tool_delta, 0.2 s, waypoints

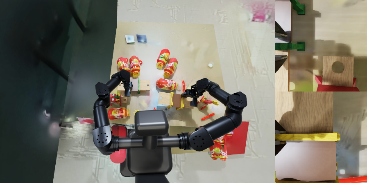R 412 1172 353, -30 95 4, -95 -30 11, 12. L -100 1241 455, 0 100 0, -100 0 0, 33. Camera 1326, -1 95 32, 100 1 0

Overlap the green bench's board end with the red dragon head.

R500500500500500500488 L500500500500500500467
